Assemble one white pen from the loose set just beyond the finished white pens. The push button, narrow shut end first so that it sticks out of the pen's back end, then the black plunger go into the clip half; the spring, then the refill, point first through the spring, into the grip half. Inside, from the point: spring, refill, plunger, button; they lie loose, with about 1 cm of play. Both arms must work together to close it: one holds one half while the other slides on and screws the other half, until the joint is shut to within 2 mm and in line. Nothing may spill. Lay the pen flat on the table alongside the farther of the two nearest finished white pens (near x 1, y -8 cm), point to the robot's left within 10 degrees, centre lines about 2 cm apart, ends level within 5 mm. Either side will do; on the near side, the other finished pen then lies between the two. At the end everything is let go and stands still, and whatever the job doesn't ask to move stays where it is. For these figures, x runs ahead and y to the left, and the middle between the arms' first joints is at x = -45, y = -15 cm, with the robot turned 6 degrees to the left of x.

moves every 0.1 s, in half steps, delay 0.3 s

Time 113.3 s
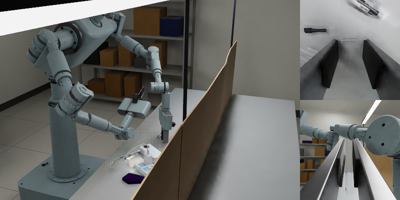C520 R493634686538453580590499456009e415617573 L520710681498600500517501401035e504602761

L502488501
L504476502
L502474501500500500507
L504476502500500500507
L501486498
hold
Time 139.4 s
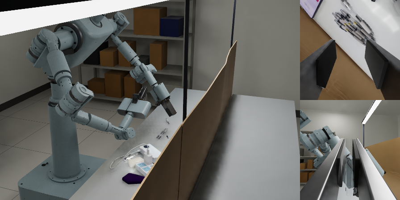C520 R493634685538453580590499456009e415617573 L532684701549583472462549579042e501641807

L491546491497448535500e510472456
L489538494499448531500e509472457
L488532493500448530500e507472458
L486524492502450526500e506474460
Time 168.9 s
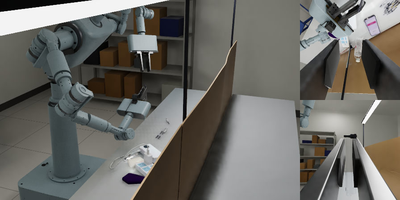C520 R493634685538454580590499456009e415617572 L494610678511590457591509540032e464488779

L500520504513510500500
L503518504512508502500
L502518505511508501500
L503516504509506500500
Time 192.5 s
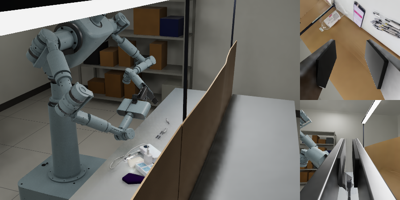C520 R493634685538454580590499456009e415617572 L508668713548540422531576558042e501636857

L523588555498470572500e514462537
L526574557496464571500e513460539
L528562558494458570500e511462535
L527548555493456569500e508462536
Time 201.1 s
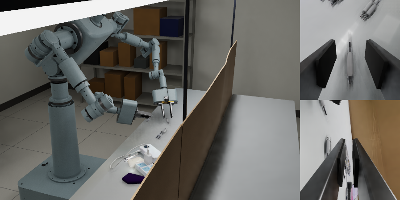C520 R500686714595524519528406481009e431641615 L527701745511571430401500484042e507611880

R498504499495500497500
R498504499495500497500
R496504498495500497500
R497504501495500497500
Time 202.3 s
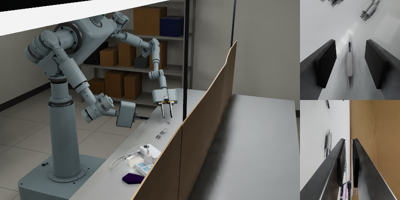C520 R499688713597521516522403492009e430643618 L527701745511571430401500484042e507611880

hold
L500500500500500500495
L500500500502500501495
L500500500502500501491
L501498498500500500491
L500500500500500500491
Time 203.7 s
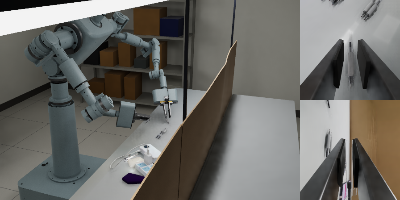C520 R499689713597520516522403492009e430643618 L528701745511571431401500484019e507611880

L495512497
L496518500500498500500
L496522503
L497516501
L499510502
L499510502500498500500
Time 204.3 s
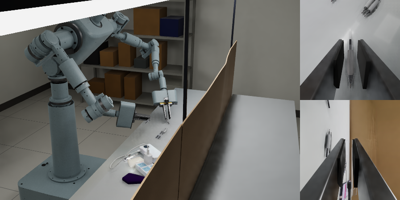C520 R499689713597520516522403492009e430643618 L527705746512571431401500483019e505613880

L499510502
L499508502
L500504500
L500502500
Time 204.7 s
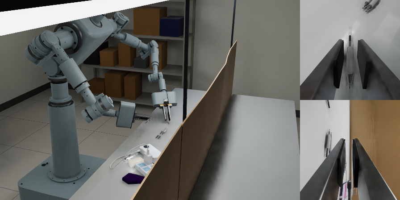C520 R499689713597520516522403492009e430643618 L527706746512571431402500483019e504615880

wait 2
L503500499500498500495
L500500500500498500495
L500500500500500500492
L500500500500500500493
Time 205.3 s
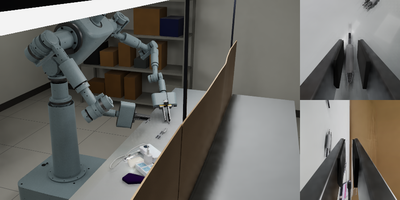C520 R499689713597520516522403492009e430643618 L527707746513571431402500482016e504616880

L500500500500500500495
L500500500500500500495
L502500501500500500495
L499492502500500500505
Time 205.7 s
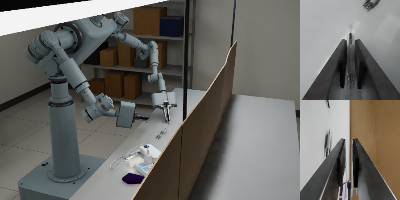C520 R499689713597520516522403492009e430643618 L527707746513571431402500482010e504616880

L500480504
L499476502
L502478501
L500478500
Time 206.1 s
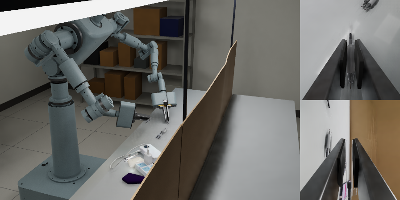C520 R499689713597520516522403492009e430643618 L527705746512571431402500482010e504615880

L500476500
L500486500
hold
hold
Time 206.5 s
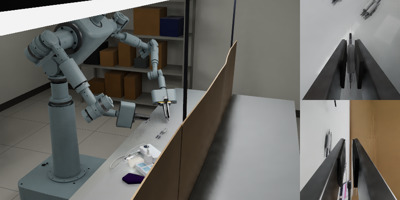C520 R499689713597520516522403492009e430643618 L527700746513571431402500482010e504613881

hold
L507500504e502496501
L523500512504498500500e504492502
L543498525508496498500e507486504
L556492535510496498500e508478506
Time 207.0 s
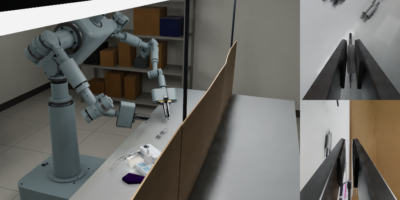C520 R499689713597520516522403492009e430643618 L527700746512571431402500482010e505612882

L563488543512494499500e509472509
L565480544512494499500e509470509
L560476546511498501500e509468509
L552470542507498504500e508466511
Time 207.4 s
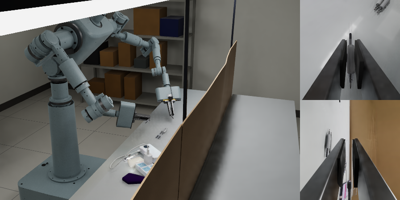C520 R499689713597520516522403492009e430643618 L538699754515576437402502479010e506608883

L544468537507500504500e506470510
L532466529504502505500e504474509
L523466521502502505500e502476508
L515474515e502482505
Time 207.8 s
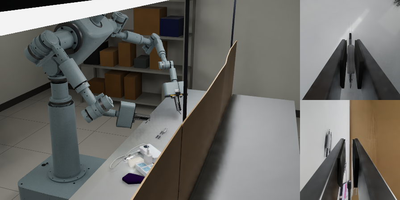C520 R499689713597520516522403492009e430643618 L548694763513581443402501479010e508601885

L510482507e500490504
L504494505e500496500
hold
hold
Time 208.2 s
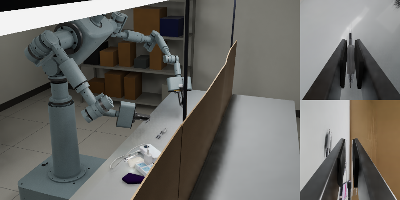C520 R499689713597520516522403492009e430643618 L552689767511582444402499480010e508597886

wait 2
L497506494503502504500e507504490
L482522479505508512500e518520471
L460536456505516521500e526542448
L432540432504522531500e529560425
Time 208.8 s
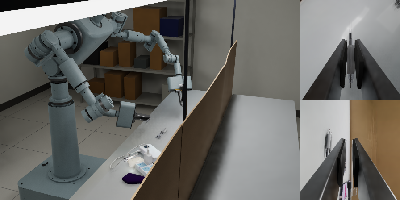C520 R499689713597520516522403492009e430643618 L552690768510583445402498480010e509599884

L400530408499530540500e527572408
L376506393490536544500e520576399
L362480390479536548500e508574400
L369460398475532546500e501566410
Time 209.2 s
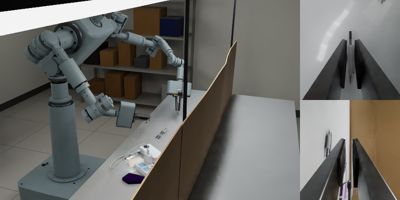C520 R499689713597520516522403492009e430643618 L538696754481584448403477497010e514609871

L396454419477526535500e494552426
L438466451484516521500e494532456
L478488481494504508500e498512483
L497498496
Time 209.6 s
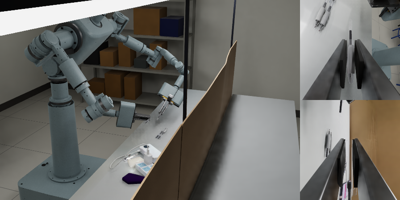C520 R499689713597520516522403492009e430643618 L510689734444562446418449527010e516621854

hold
hold
hold
R499502502
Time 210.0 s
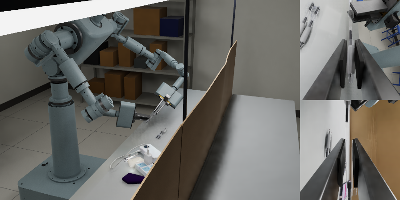C520 R499689713597520516522403492009e430643618 L507688731440559445421447530010e515624850

R499502502
R497504501
R498506499
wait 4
L498500499
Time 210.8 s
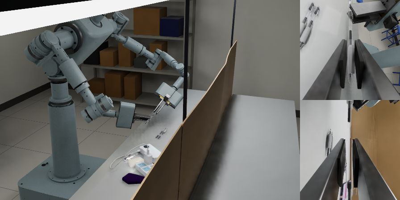C520 R499689713597520516522403492009e430643618 L507687731440559445420447530010e515624850

R499500502 L497500496
L498500495
L498500495
hold
L499500497
L497500496
L497502496
L498502495
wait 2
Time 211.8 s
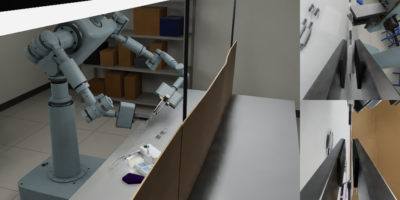C520 R499689713597520516522403492009e430643618 L507687730440559445421447530010e515624849

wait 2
L499500497
L497500496
L497500496
L497500496
L498498495
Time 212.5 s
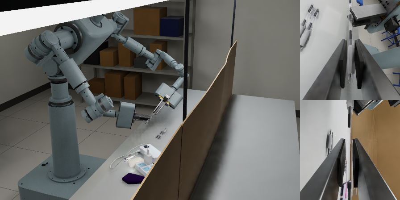C520 R499689713597520516522403492009e430643618 L507688729440559445420447530010e515625849

L498500495
L498500495
L497500496
hold
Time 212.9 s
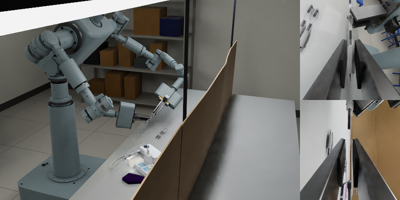C520 R499689713597520516522403492009e430643618 L506688728440559445421447530010e515625848

L499500497
L500500496
L498500495
L498500495
hold
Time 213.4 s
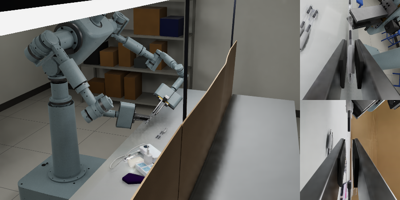C520 R499689713597520516522403492009e430644618 L506688728440559445421447530010e515625848

hold
hold
hold
hold
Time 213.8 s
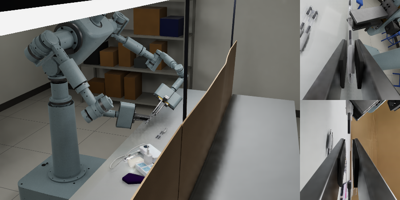C520 R499689713597520516522403492009e430644618 L506688727440559445421447530010e515625847

L497500494
L496500491
L496500491
L497500494
L497500494
L498500492
L498500495
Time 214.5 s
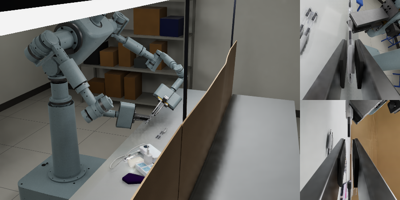C520 R499689713597520516522403492009e430644618 L505688725440559445421447530010e515625846

L498500495
L498500495
L497500496
L498500495
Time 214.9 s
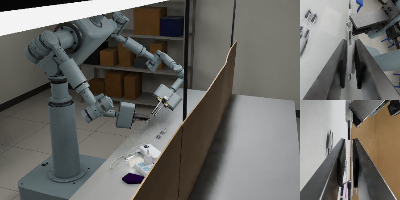C520 R499689713597520516522403492009e430644618 L504688724440559445421447530010e516625845

L498500495
L497498496
L497500496
L498500495
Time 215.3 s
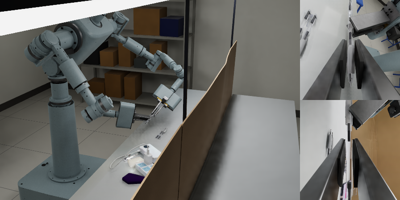C520 R499689713597520516522403492009e430644618 L504688723440559445421447530010e516626844

L498500495
L499500497
L499500497
L498500495
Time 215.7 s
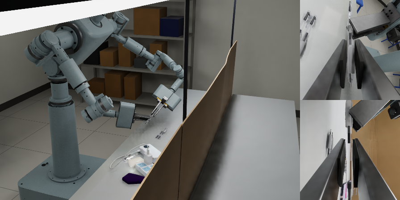C520 R499689713597520516522403492009e430644618 L503688722440559445421447530010e516626843

L497500496
hold
hold
hold
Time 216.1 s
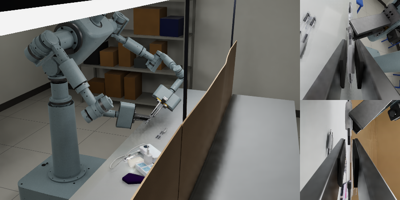C520 R499689713597520516522403492009e430644618 L503688721440559445421447530010e516626843

hold
L500500496
L501498494
L499498493
L497500494
L497500494
L498500495
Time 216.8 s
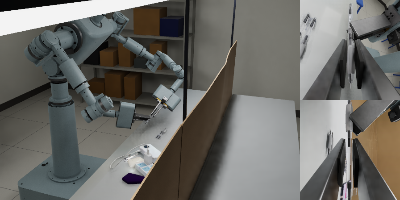C520 R499689713597520516522403492009e430644618 L503688720440559445421447530010e516626842

L497500494
L498500492
R500500500505500512500 L498500495496502486500
R500500500509500521500 L497500496490502472500
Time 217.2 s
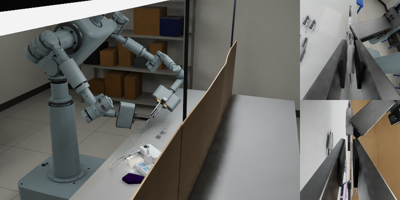C520 R499689713597521516522403492009e430643618 L503688719440559445421447530010e516626842

R501496498510500524500 L494498499487500468500
R501496498509500525500 L494498499487500468500
R503496499510500524500 L492500498487502468500
R503496499510500524500 L495500497487502468500
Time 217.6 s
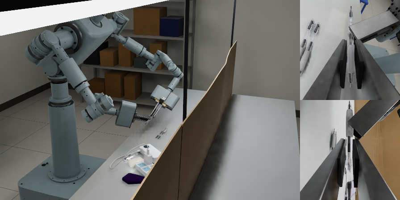C520 R499690712593532516535407487009e431641615 L502688718451565442413464533010e515625846

R503496499508500523500 L494500499487502468500
R503496499510500524500 L494500499487500468500
R503496499510500524500 L496500503488500467500
R503496499508500523500 L494500503488502467500
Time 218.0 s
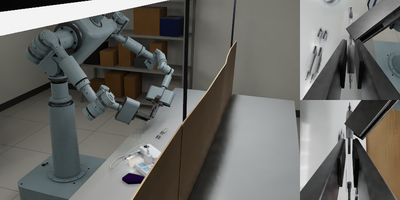C520 R499690712586548519551417480009e434636610 L502688717467569436407490536010e513626853

R503496499510500524500 L494502503489502469500
R503496499510500524500 L495502502489502469500
R504496497507500524500 L495502502487500468500
R503496499509500525500 L495502502487500468500
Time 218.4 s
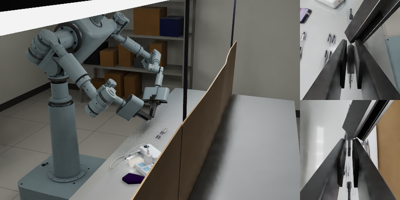C520 R499690712575562524566430474009e438630606 L501688717485569429408516536010e507629860

R504496500510500524500 L492504502489502469500
R505496498510500524500 L494504503487502468500
R504498497510500524500 L495504502487500468500
R503498499508500523500 L494506503489500469500
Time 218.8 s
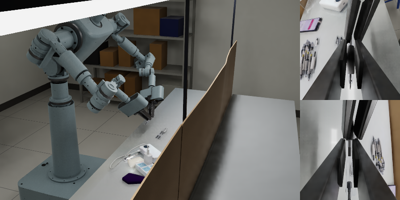C520 R499690712562573529578446469009e441624603 L501688717501564423416542534010e495636865

R503496499508500523500 L492504502488500471500
R503496499510500524500 L495504502487500468500
R504498497509502525500 L495504502487502468500
R503498499509502525500 L495506502489502469500
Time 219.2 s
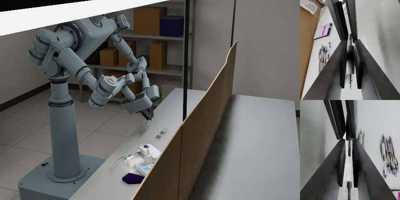C520 R500689712548581534587463466009e444618599 L500688717515554417429564529010e480644869

R502498501507500513500 L496506503495500484500
L496502500e476508498
L500500500e491504500
L501500503
